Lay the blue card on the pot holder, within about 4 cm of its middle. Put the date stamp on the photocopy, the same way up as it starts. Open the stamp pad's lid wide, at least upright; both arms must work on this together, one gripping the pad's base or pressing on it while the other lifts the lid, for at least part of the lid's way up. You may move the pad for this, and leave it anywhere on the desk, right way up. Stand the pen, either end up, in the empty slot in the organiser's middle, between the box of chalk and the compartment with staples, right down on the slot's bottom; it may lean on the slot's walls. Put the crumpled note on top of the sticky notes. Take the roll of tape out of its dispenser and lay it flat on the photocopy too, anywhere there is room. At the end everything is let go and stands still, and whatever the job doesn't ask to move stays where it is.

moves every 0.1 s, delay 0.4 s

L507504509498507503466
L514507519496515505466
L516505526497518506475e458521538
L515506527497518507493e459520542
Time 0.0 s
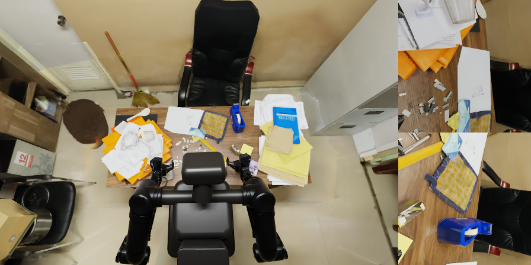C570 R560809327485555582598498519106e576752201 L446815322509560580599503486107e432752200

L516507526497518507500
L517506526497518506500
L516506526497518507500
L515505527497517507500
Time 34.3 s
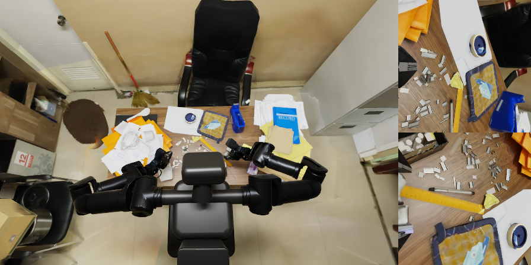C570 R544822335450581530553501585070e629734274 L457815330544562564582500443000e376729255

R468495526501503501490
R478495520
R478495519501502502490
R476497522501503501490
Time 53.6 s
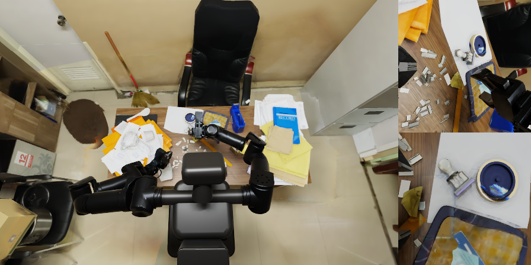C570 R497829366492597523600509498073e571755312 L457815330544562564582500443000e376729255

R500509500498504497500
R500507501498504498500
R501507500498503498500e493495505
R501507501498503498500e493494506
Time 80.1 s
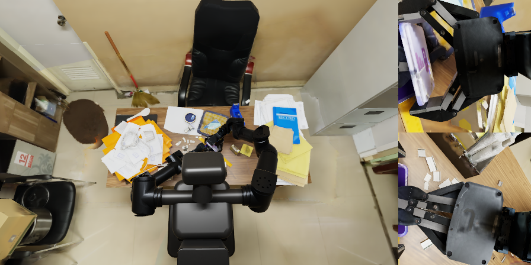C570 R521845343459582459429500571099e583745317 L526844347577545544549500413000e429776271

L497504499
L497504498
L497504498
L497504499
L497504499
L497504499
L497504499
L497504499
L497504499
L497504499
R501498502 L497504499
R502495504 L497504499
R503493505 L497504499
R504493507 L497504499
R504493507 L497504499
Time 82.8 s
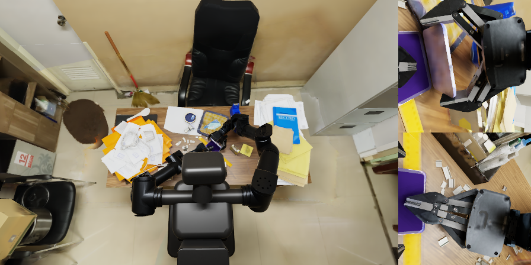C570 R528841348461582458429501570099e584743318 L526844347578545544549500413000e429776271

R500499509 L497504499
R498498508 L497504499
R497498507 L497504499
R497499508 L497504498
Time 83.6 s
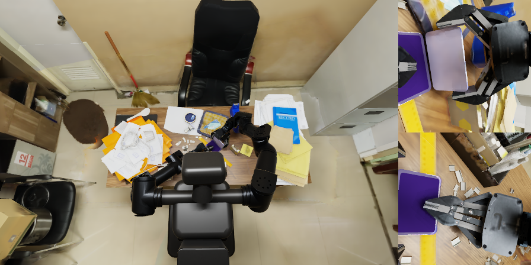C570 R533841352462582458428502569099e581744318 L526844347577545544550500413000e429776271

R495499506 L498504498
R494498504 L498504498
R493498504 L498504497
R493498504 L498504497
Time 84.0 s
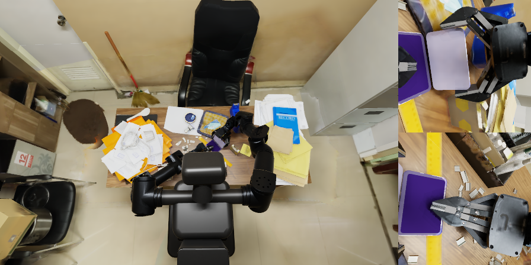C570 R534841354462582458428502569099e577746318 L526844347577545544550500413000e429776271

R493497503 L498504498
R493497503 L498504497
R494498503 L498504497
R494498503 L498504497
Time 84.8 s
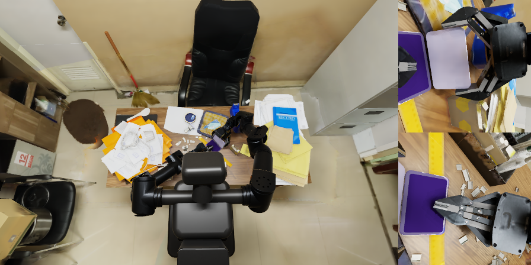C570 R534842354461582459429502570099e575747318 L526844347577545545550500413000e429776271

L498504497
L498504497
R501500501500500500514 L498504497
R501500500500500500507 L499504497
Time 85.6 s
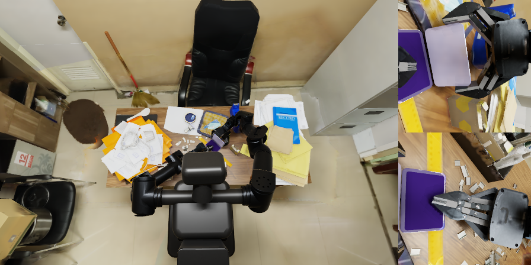C570 R533841355459582460429500571102e575747318 L526844347577545545550500413000e429776271

L499504497
R503491503 L498500497
R508482507 L498496497
R512472513 L492487494
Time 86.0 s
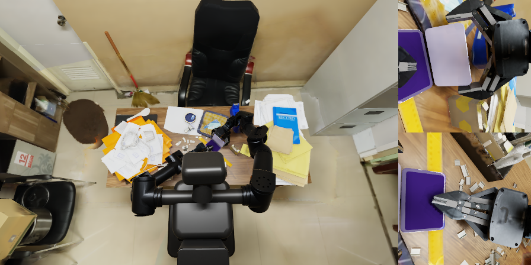C570 R533841355459582460430500571106e576747318 L526844347577546545550500413000e429776271

R512468513 L487478491
R508458510 L481467489
R505450506 L477461486
R503466505 L481468489
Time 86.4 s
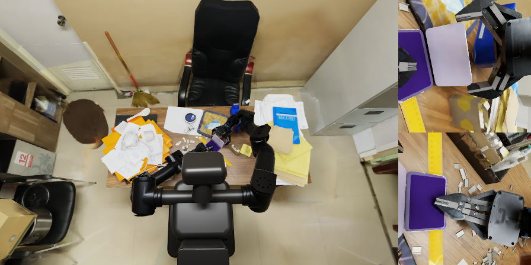C570 R535837356459582459429500571106e580743319 L524844346576548544549500413000e426775270

R503488504 L489477493
R502500500 L494483496
L495486497
L497487498
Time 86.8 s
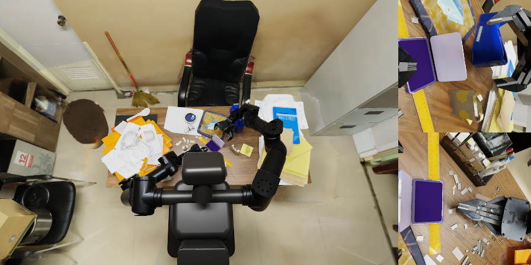C570 R537821359459582459429500571106e592733320 L515834341576548543550500413000e415772265

L498488499
L498489499
L498489499
L498489499
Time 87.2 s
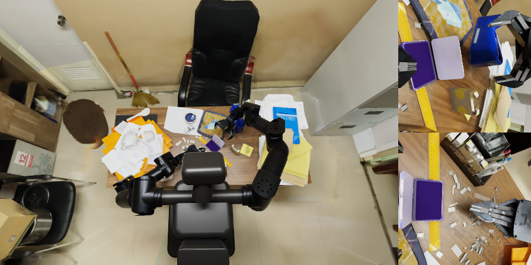C570 R537819359459582460429499571106e593731320 L511829339576548543549500413000e409769263

L499490500
L501492501
L502493501
L503493502
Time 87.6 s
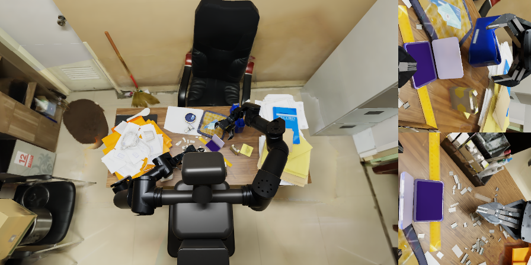C570 R537819359459582460429500571106e594731320 L510827337576548543549500413000e407768262

L503494502
L503493502
L502495502
L501497501
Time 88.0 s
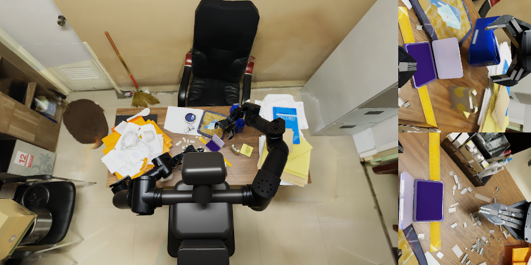C570 R537819359459582460429500571106e594731320 L509826337576548543549500413000e406767262

hold
hold
hold
hold
hold
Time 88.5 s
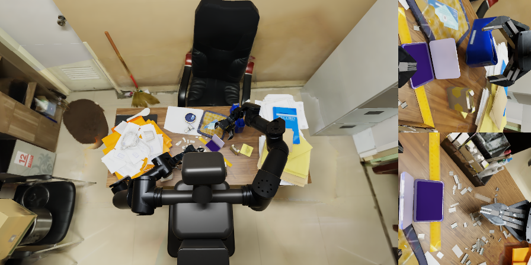C570 R537819359459582460429500571106e594731320 L509825338577547544550500413000e406767262

hold
hold
hold
hold
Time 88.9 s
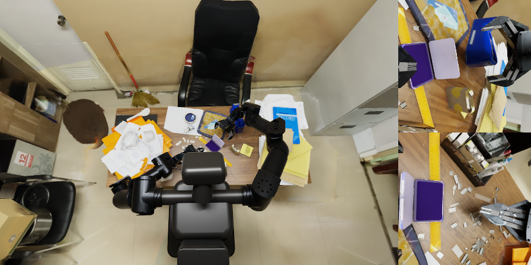C570 R537819359459582460429500571106e594731320 L509825338577547544550500413000e406767262

hold
hold
hold
hold
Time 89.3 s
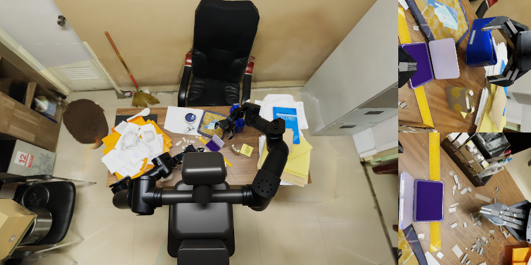C570 R537819359459582460429500571106e594731320 L509825338577547544550500413000e406767262

done
